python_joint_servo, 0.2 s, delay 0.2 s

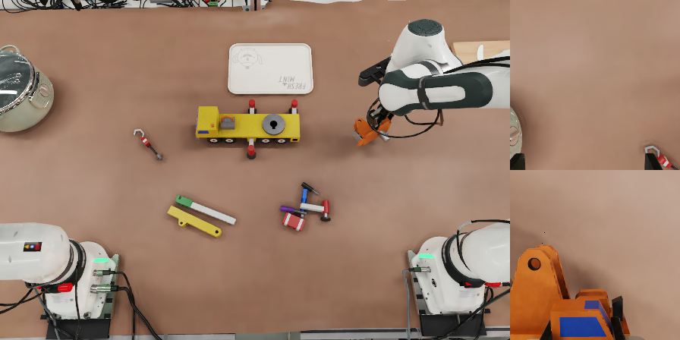R joints 13 2 7 -142 -1 136 -9, 403 -372 112, -12 -5 -99, 50 -86 -2, 43. L joints 1 10 -5 -91 3 102 7, 621 510 371, 1 3 -100, -20 -98 -3, 89. Camera -86 10 1033, 35 1 -94, -1 -100 -1
right.servo_j([0.230, 0.028, 0.129, -2.485, -0.010, 2.381, -0.161])
right.gripper.move(0.043)
left.servo_j([0.019, 0.179, -0.083, -1.591, 0.057, 1.780, 0.131])
left.gripper.move(0.089)

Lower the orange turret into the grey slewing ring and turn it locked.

right.servo_j([0.224, 0.024, 0.132, -2.478, -0.009, 2.370, -0.164])
right.gripper.move(0.003)
